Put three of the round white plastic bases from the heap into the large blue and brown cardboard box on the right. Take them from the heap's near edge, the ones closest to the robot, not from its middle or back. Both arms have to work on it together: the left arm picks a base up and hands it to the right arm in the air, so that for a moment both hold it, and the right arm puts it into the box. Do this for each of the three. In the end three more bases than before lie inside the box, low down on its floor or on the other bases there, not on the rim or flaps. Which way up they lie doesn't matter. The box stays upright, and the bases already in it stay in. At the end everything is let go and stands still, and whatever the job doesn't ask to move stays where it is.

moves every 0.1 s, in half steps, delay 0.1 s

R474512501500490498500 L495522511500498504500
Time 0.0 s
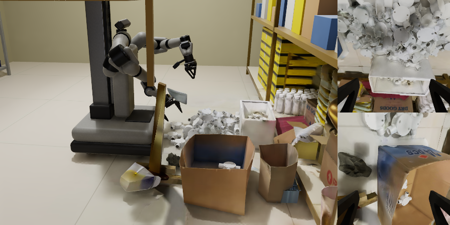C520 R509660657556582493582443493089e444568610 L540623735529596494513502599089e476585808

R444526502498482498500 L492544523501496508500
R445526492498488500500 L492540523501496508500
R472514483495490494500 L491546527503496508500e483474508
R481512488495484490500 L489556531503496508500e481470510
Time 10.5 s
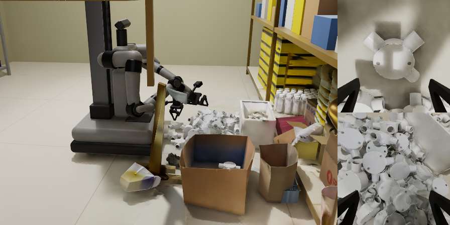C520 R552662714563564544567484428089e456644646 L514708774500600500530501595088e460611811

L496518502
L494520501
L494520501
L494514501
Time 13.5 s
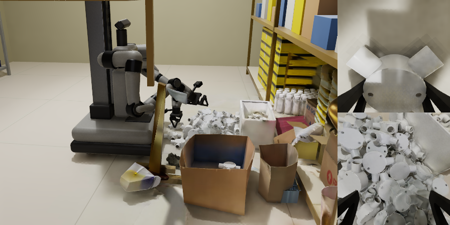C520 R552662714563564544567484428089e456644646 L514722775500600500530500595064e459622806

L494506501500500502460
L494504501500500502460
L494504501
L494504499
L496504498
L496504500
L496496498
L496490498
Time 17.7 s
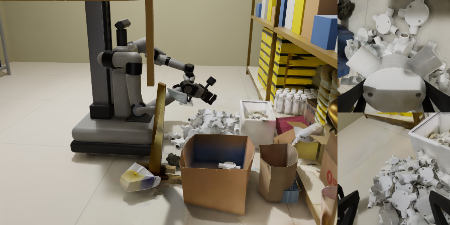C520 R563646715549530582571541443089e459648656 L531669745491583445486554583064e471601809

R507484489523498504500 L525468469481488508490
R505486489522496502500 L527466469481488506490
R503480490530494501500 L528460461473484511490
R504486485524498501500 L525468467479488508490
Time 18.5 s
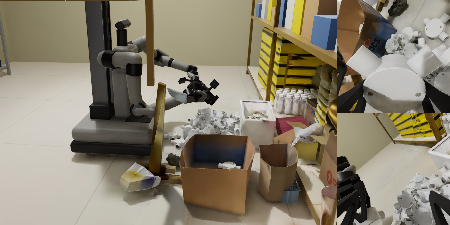C520 R564639711542500591573559466089e459649658 L542654732493560421464573558064e475602806

R498480484532494499500 L532458464473488513490
R500488484522496500500 L523470471481490510490
R496492484522496500500 L525468471481492510490
R494482483530494499500 L531460469475488513490
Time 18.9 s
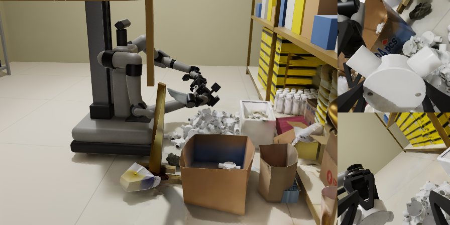C520 R564637709539485591574564479089e459649659 L547647726496548412455577545064e478604803

R497484472534494498500 L538450462469488513490
R495488476532494497500 L532456464473490513490
R496490484520496498500 L520476478483494510490
R497492488516496498500 L516482482487496507490
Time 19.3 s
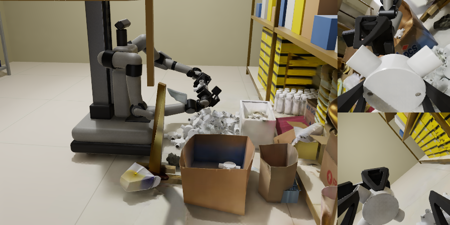C520 R563634705534467588576565495089e459649661 L553637720499531405446580527064e481606800

R497490486518496498500 L519482486487494509490
R498492484518498498500 L518480482487494509490
R499490488514498497500 L513486487490496505490
R499492492510498499500 L511490491492498505490
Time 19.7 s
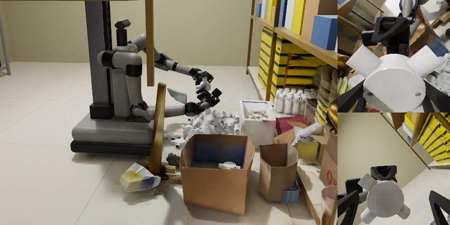C520 R562633703531457585577564504089e459649661 L556633717501523403441579518064e483607798

R499494490508500499500 L509492493492498505490
R499492490510500499500 L509490491492498505490
R497494492510498499500 L509490491492498505490
R497496492510498499500 L509492493494496505490
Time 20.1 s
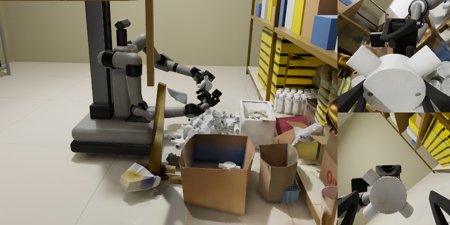C520 R562632701530452583577563508089e459649662 L558631716501518402439578513064e483608796

R499496492506500497500 L506496495
R501496494 L504498496
R501496494504500500500 L504494496494498501490
R500496496 L504494496
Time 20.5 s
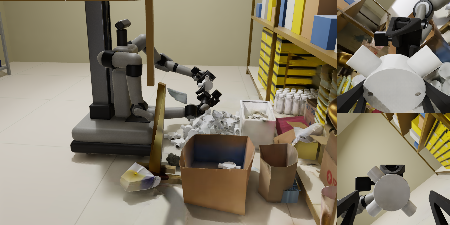C520 R561632701529450581577562511089e459649662 L559631716502517401437577512064e484609796

R500496496 L504498498
R500494498 L502500498
R500496498
R500496498
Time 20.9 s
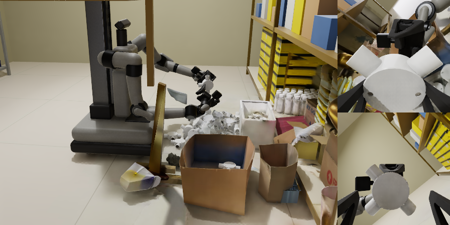C520 R561632700529449581577563511089e459649662 L559630715502516401437577511064e484609796

R500494498
R500494498
R502496498
R502496498
R500496498
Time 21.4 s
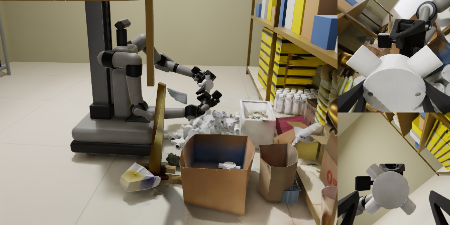C520 R561632700529449581577563511089e459649662 L560630715503515401437577510064e484609795

R500496498
R500496498
R500496498
R500496498 L502508478
R500496498 L505514455
L503516437
L503514435
L500512448
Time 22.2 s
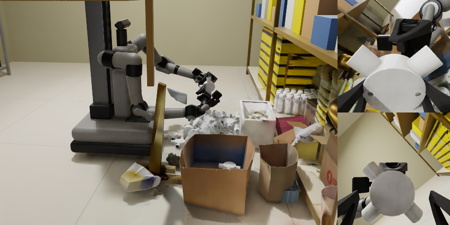C520 R561632700529449581577562512089e460649662 L561631706503514401438578509064e486612792

L499510456
L499508476
L499506486
R500500500500500500460 L497506494
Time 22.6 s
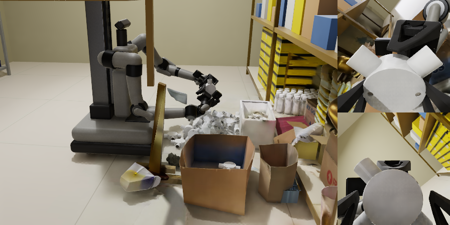C520 R561631700530449580577562512089e460649662 L561632699503514401438578509064e487614788

R500498500500500500460 L498506496
R500498500500500500460 L498506498
R500500500500500500460 L498506498
R500500500500500498460 L498506498
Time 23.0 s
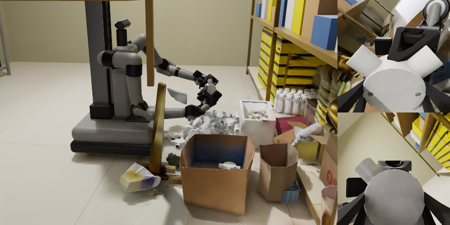C520 R561631700529448580577562512063e460649662 L561632699503514401437578509064e487614788

R500500500500500500460 L498506498
R500500500 L496506498
L496506498
L498506500
L498506500
L498506498502502502526
L496504498502502502526
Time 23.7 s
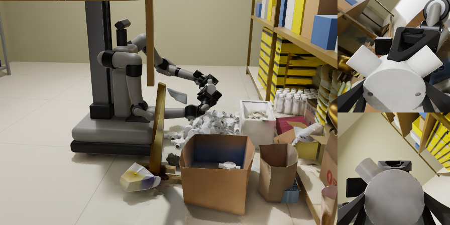C520 R561631700529448580577562512063e460649662 L561632699503514401437578509064e488614788

L496502498502502500524
L498502500502500500506
hold
hold
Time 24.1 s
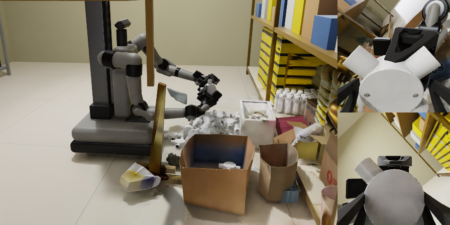C520 R562631700530448580577562512063e460649662 L561633698503514401437577509087e488615788

hold
R500502498 L500500514
R500502496 L499498526
R500504480 L500494552
